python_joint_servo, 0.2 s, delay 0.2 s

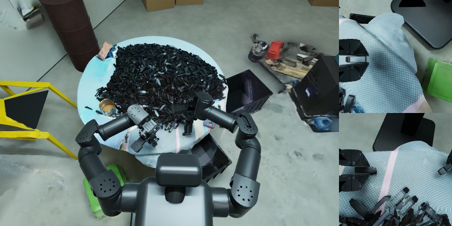R joints -83 -28 93 -78 -15 35 90, 461 -91 34, -35 8 -93, 90 30 -31, 15. L joints -73 41 -75 -102 -29 -72 -81, 371 124 45, 13 -12 -98, 68 74 0, 15. Camera -117 29 1174, 53 0 -85, 3 -100 2
right.servo_j([-1.456, -0.484, 1.623, -1.367, -0.269, 0.619, 1.563])
right.gripper.move(0.015)
left.servo_j([-1.270, 0.719, -1.311, -1.788, -0.514, -1.260, -1.406])
left.gripper.move(0.015)

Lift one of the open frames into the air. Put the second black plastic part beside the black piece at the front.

right.servo_j([-1.493, -0.470, 1.681, -1.336, -0.328, 0.592, 1.523])
right.gripper.move(0.000)
left.gripper.move(0.000)
